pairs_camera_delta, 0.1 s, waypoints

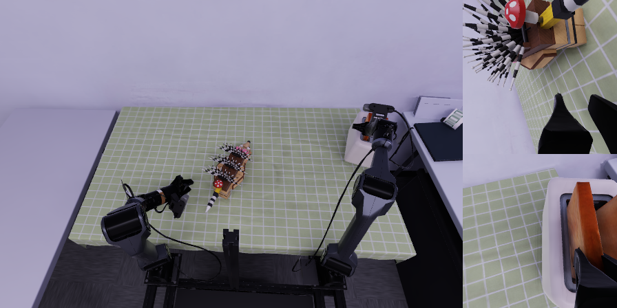R 570 -100 1058, 29 -5 96, 94 22 -27, 10. L -171 129 1032, 65 -21 73, -34 78 53, 31. Camera 1016, -2 -57 -82

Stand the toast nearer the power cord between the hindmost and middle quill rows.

R: position x=-2 y=-13 z=-19 rotation rx=-0.2 ry=+0.0 rz=+0.1 grip=-10 | L: position x=+0 y=+0 z=+0 rotation rx=+0.1 ry=+0.0 rz=+0.0 grip=+1
